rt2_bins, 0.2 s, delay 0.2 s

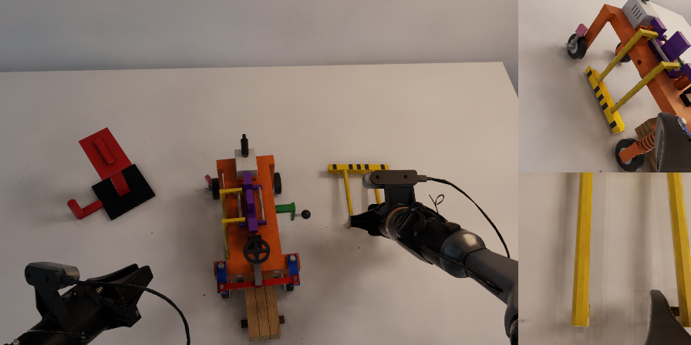R 407 -212 37, 55 -2 -84, -3 -100 0, 22. L 252 188 182, 73 -57 -38, -34 -78 52, 18. Camera 15 26 813, 54 -2 -84, -3 -100 0

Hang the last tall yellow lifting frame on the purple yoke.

0 128 128 128 128 127 128 214 128 128 128 128 128 128 208
